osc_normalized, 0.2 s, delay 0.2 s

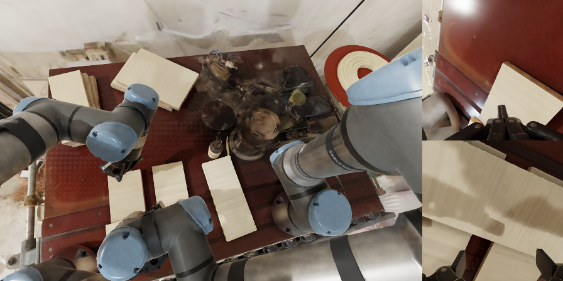R 105 136 69, 18 8 -98, -40 92 0, 88. L 241 189 84, -38 45 -81, 33 -75 -58, 0. Camera 88 0 747, 31 -18 -93, -23 -97 11

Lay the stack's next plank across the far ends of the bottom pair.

[0.075, 0.013, 0.010, -0.001, -0.001, 0.059, -1.00, 0.059, 0.045, 0.009, 0.000, 0.000, 0.057, 1.00]
